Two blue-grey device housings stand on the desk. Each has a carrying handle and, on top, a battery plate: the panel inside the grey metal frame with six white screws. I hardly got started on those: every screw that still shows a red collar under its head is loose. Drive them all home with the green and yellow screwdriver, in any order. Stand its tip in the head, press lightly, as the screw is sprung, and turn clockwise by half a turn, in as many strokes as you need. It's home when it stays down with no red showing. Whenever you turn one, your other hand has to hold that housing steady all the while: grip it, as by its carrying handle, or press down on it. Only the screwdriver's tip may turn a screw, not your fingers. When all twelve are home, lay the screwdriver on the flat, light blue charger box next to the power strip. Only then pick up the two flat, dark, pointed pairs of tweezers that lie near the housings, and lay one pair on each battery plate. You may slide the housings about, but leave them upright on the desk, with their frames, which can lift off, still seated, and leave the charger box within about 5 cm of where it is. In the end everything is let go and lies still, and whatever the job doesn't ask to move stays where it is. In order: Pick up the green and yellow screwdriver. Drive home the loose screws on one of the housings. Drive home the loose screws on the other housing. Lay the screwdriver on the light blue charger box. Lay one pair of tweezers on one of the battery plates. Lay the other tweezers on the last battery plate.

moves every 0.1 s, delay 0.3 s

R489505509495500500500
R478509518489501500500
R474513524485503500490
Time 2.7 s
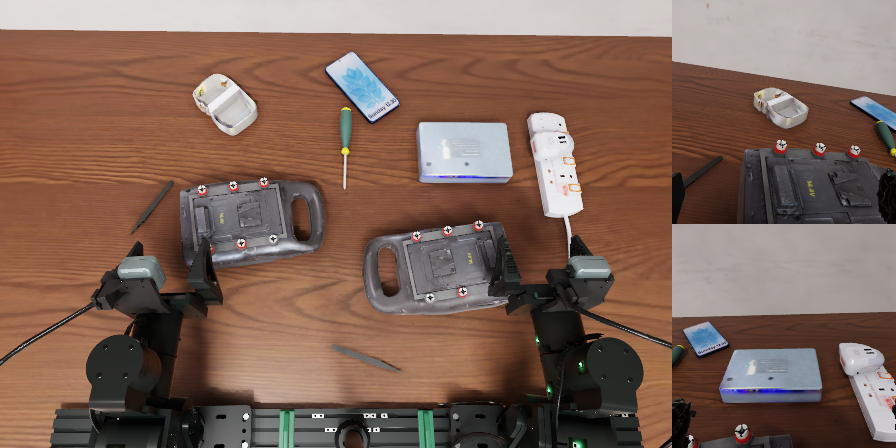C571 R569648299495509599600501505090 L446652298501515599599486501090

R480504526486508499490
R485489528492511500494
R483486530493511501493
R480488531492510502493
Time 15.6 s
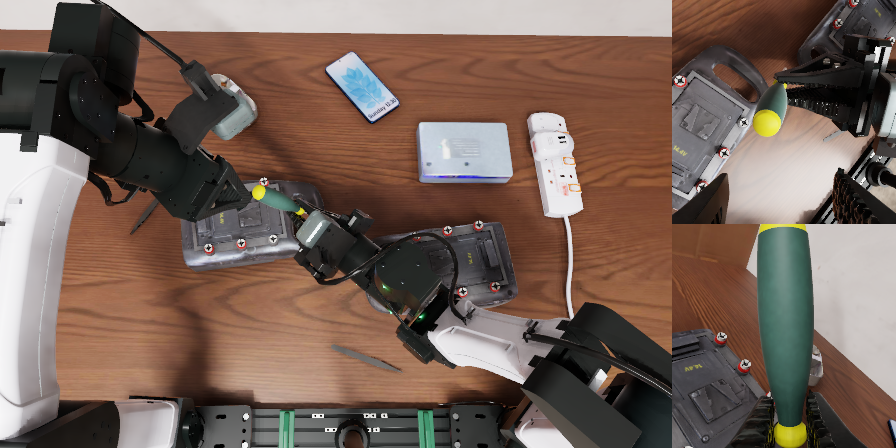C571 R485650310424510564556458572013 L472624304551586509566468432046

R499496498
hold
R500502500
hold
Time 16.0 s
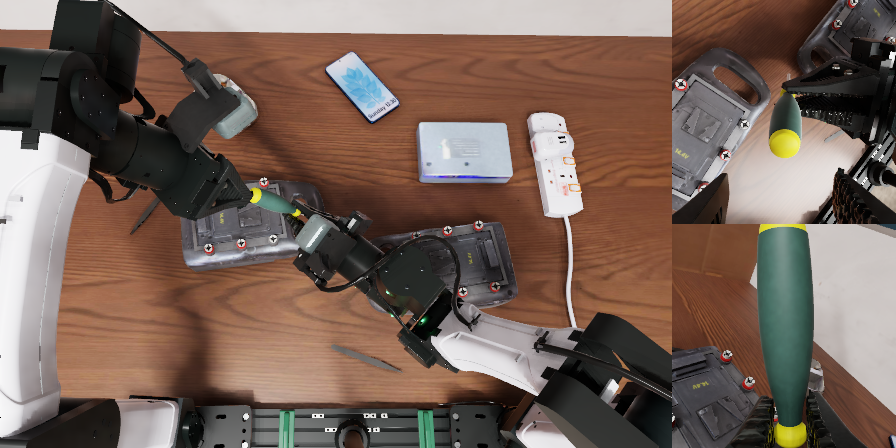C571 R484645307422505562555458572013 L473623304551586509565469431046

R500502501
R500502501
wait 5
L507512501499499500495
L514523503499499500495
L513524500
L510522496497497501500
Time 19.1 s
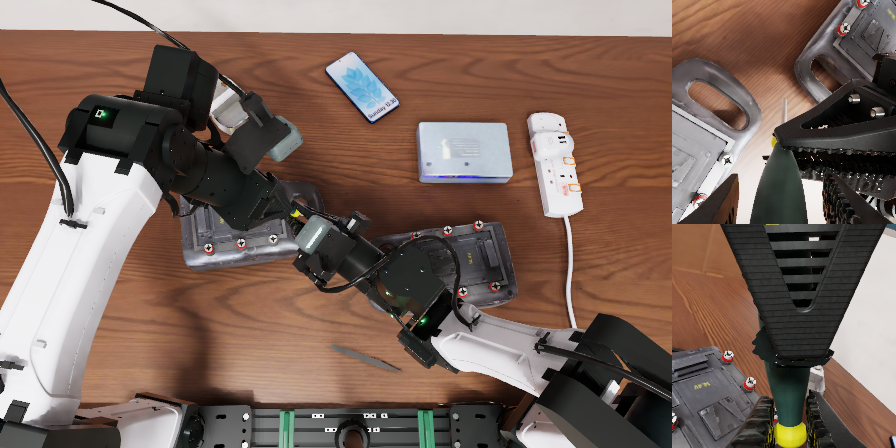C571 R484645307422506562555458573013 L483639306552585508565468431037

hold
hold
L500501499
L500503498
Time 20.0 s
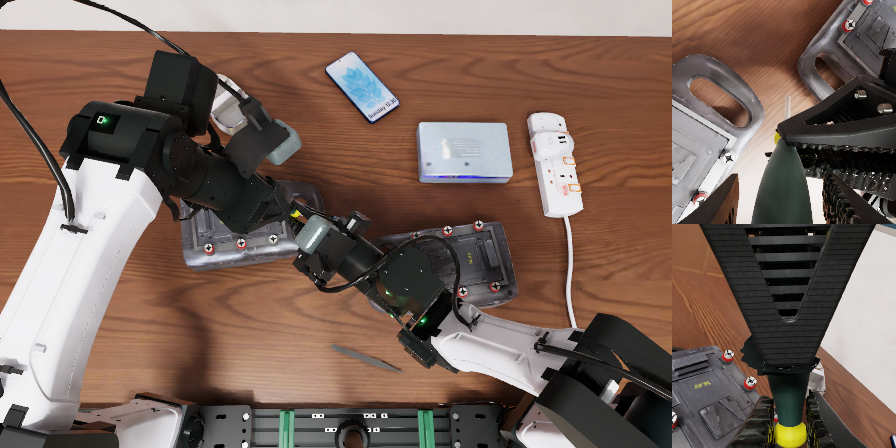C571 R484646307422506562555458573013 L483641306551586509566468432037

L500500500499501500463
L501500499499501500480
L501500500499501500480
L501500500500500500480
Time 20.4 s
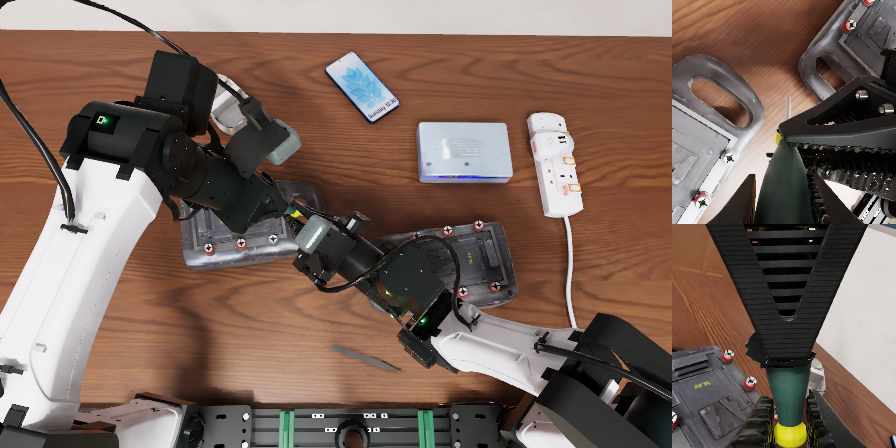C571 R484646307422506562555458573013 L483641306551586509566468432020

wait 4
R500499500500500500522
R500499500500500500522
R500499500500500500516
hold
hold
hold
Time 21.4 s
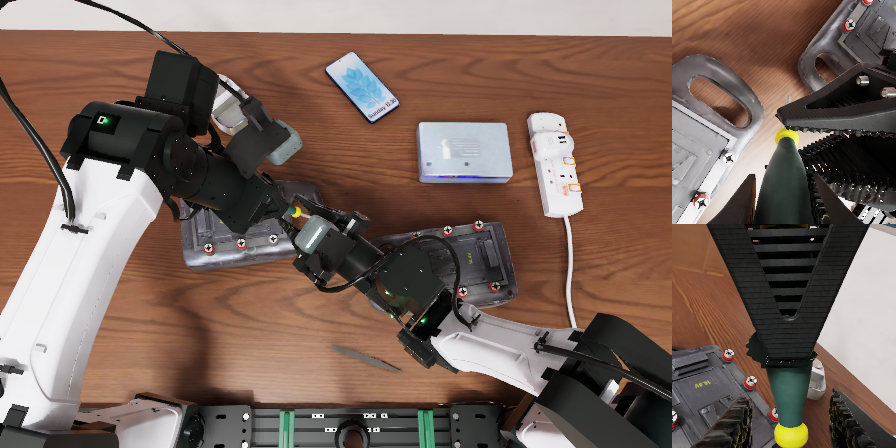C571 R484646307422506562555458573034 L483641306551586509565468431020

R505498496
R510498493
R517498486501500501506 L494500498499495505490
R524500480500500500506 L489500496497489510490
R519502484481500515500 L485499495497484514490
R512501490463501530500 L482496496498482515490
R506505494447501541500 L480493497500480516490
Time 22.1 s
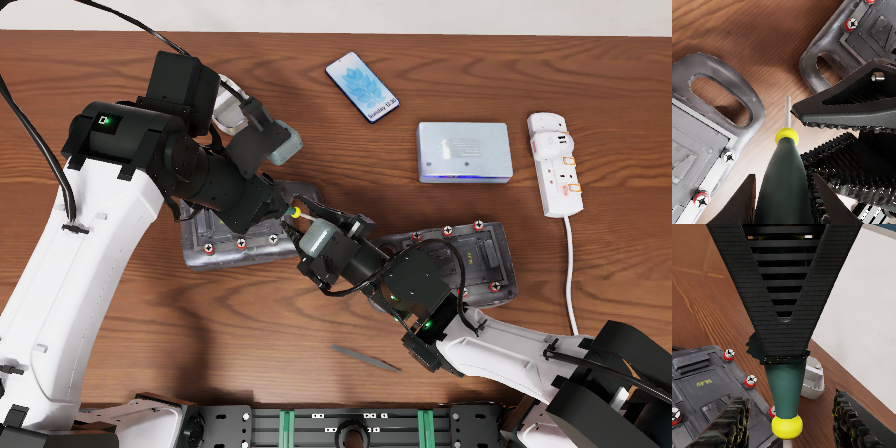C571 R486645305422506562555458573038 L483641305549587509567469433020

R506506495440501547500 L478492498500479517490
R513510495448503533500 L478491499501479517490
R521515494458503517500 L477491500501479518490
R526513495468503505507 L477491500502479518490
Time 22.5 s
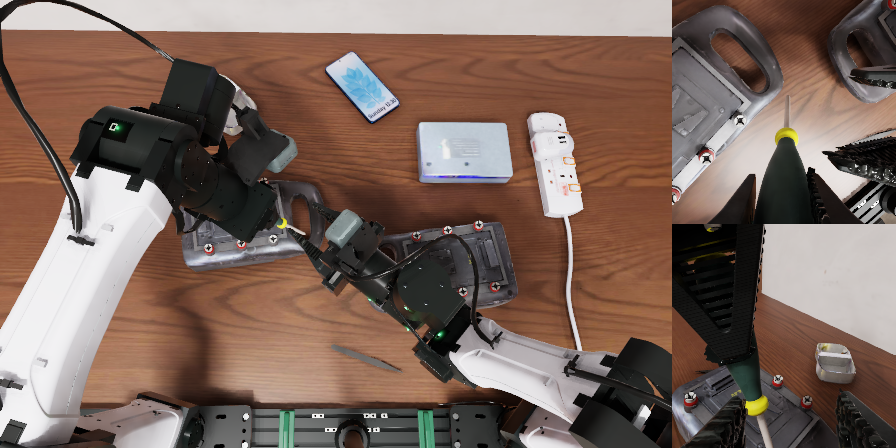C571 R488644303422504562562499578039 L479643302533594509581476446020

R527510495475502501507 L478491500502479518490
R520511499478501499500 L477492500502478518490
R514508504480500499500 L477492501502478518490
R507506510481500498500 L482495504502460510490
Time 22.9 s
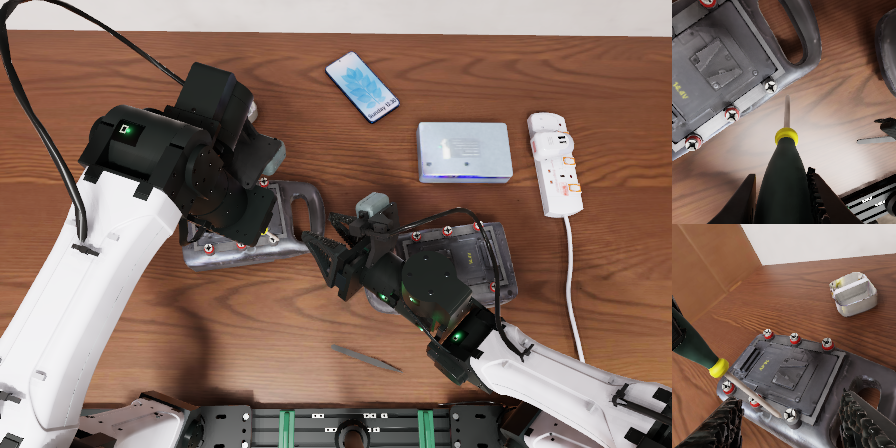C571 R495650303424523561564542564044 L474643300515598509592490462020

R503503513483499499500 L488496506503442503490
R501505514483499498500 L492497506504428497490
R502513514481499496500 L495497505504421494490
R502515514481499496500 L496497505504417493490
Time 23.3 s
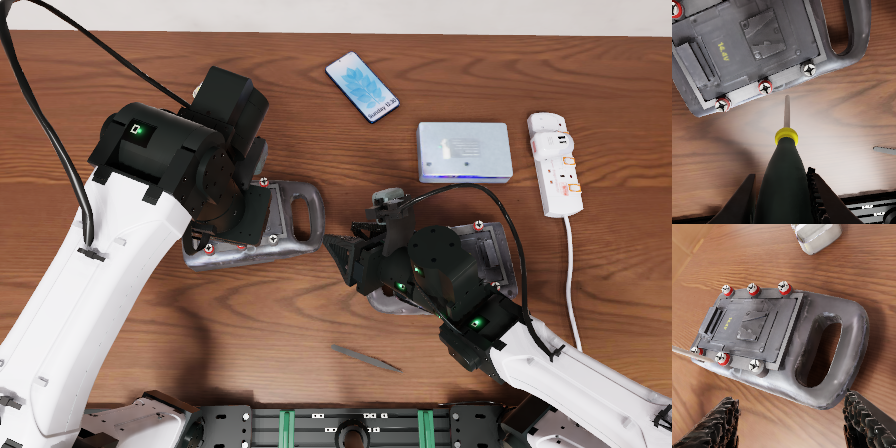C571 R501658304429545554570553548046 L469641299499599510599502488020

R501513516481499496500 L496497505505416492490
R499506511488499499500 L496497505504438495490
R499505510490499499505 L495497504504443496490
R500507509490499498505 L495497504503447496490
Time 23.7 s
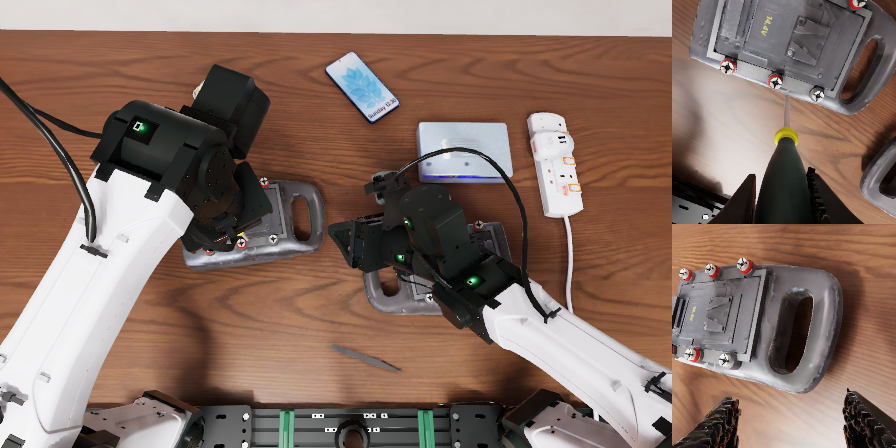C571 R503664308434562542575557533046 L469641300497599510581496558020

R501509511489499498500 L495497504504448496490
R500505509493499499500 L496497504503461498490
R500503507495499500500 L496497504502476500490
R500503507495499500500 L495497505502487501490
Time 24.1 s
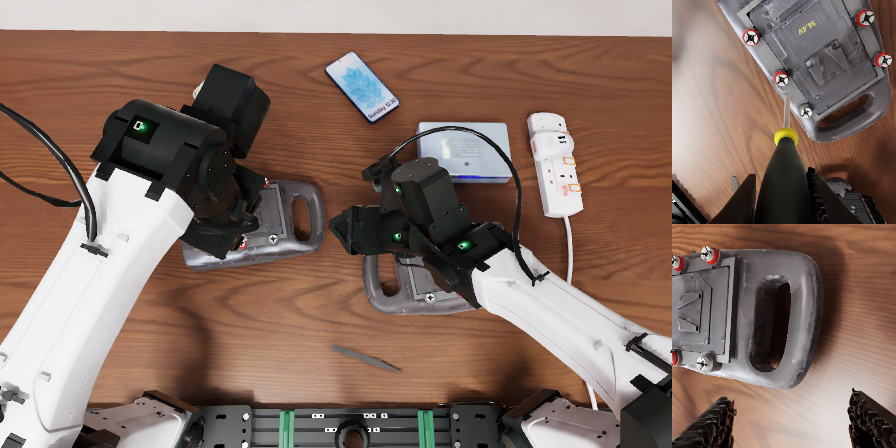C571 R504668311438571533578558524050 L468641300498599510537491593020

R501505508494499499500 L495497505502493502490
R501506508493499498500 L495498504502496502490
R500505508494499499500 L495498504502497502490
R500503507496499499500 L496498504
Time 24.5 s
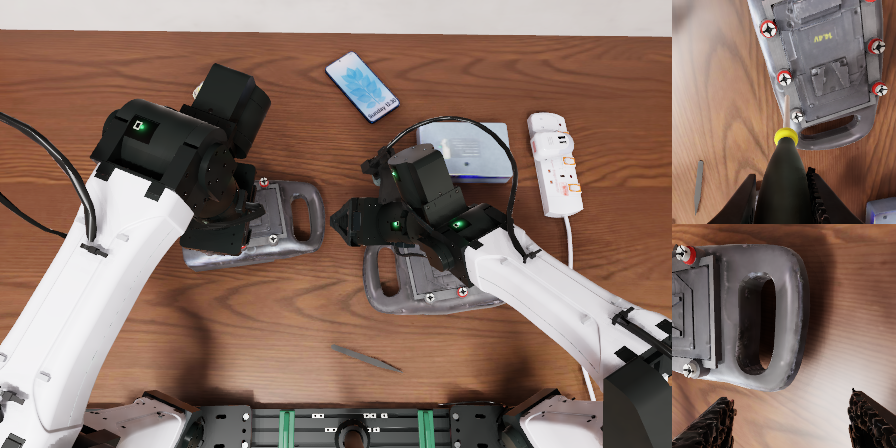C571 R504670312439574528579558519050 L468641300498599510513490599020

R500502505 L498498503
R500500504 L499499502
R500499504
R500500503
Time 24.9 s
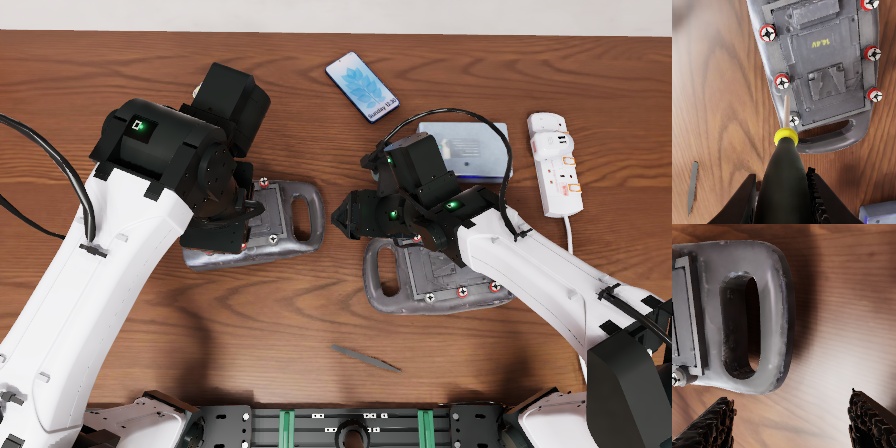C571 R505672314442578521581557513050 L467641301496599512510489599020

R500500503
hold
hold
hold
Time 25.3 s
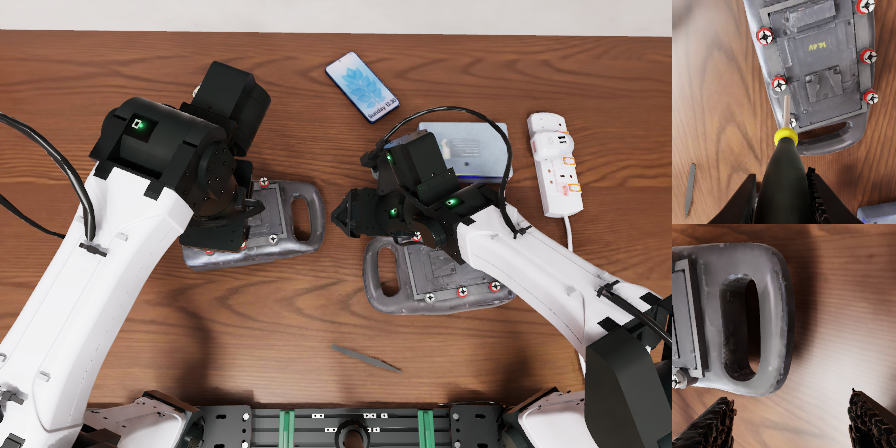C571 R505672314442578521581557513050 L467640301496599512510488599020

hold
hold
hold
R489509505 L499502499499496500490
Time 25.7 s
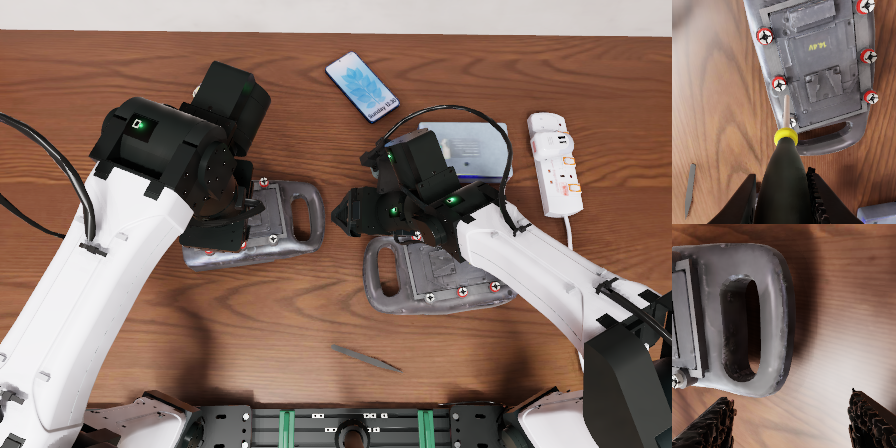C571 R505672315441578521581557514050 L467641301496599512510488599020

R478518509500500501500 L498504499499492499490
R481517507 L498504499499493499490
R481519503 L498505498499492499490
R481516504 L497506497499491499490
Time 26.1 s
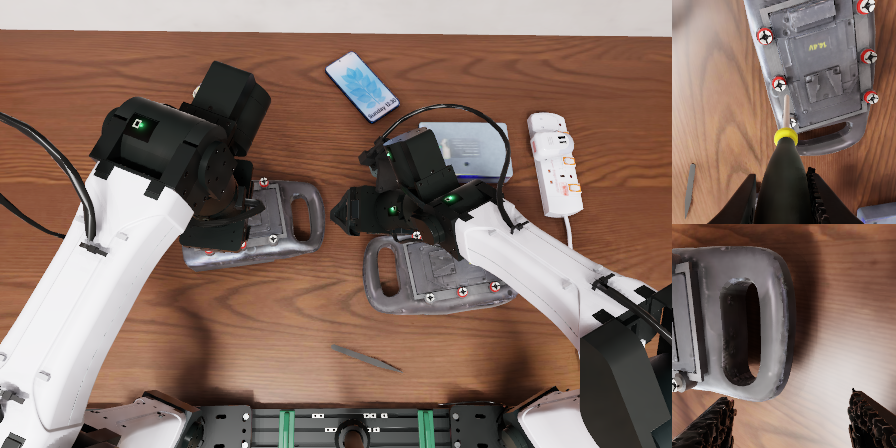C571 R504674316441578521581557515050 L467641301496599512509488599020

R480517505 L496507496498491499490
R484517503 L496508496498492499490
R488512504 L496508496498493499490
R489509504 L497509496498495499490
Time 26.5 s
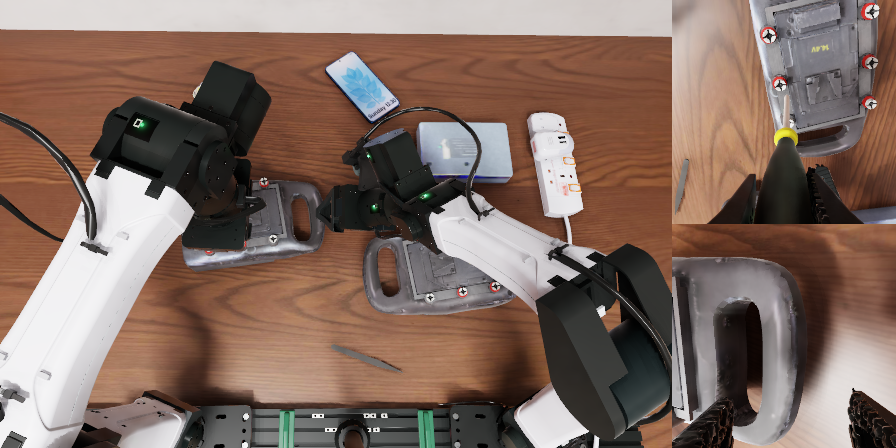C571 R498680319440577520580558516050 L467641301496599512503488599020

R490508503 L498509497499496499490
R491508502 L498509496499497499490
R492508501 L498509496
R492508502 L498508495
